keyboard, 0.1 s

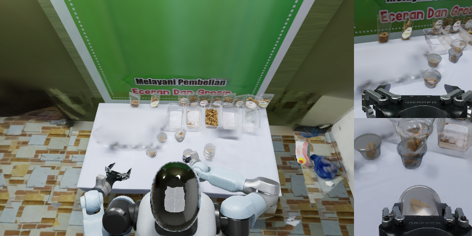R 54 1402 539, -19 76 62, 96 -1 30, 63. L -332 1196 395, 26 59 77, 95 -1 -31, 104. Camera 1441, -2 86 51, 100 2 0

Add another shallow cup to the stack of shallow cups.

R> d1 r10 s1 x5
